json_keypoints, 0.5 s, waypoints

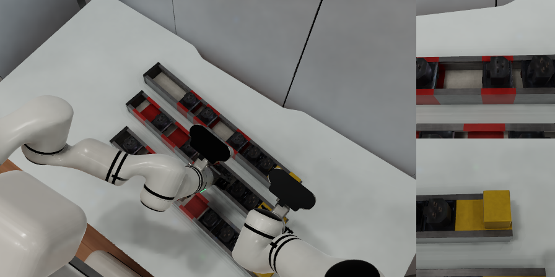R 388 -223 68, 34 -5 -94, -14 -99 0, 32. L 413 -47 65, 50 -6 -86, -13 -99 -1, 31. Camera 135 -207 990, 33 24 -91, 58 -81 0
{"right": {"points": [347.4, -217.2, 181.1, 392.0, -197.8, 68.3, 384.7, -249.2, 68.5]}, "left": {"points": [352.5, -40.0, 168.5, 409.8, -71.8, 64.8, 416.2, -21.7, 65.3]}}

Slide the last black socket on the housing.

{"right": {"points": [347.5, -216.4, 181.2, 391.2, -202.3, 68.5, 385.6, -242.1, 68.5]}, "left": {"points": [351.2, -45.6, 193.3, 407.0, -86.2, 90.0, 416.2, -22.7, 90.0]}}
